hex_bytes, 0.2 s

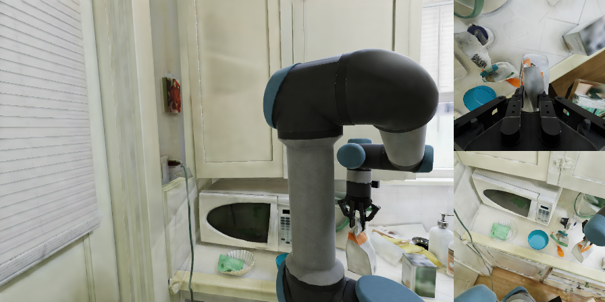R 446 346 741, -5 100 -7, 68 -2 -74, 18. Camera 554, 0 9 100, 100 3 0

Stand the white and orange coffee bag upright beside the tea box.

8CD96C85E8117FF807FEB
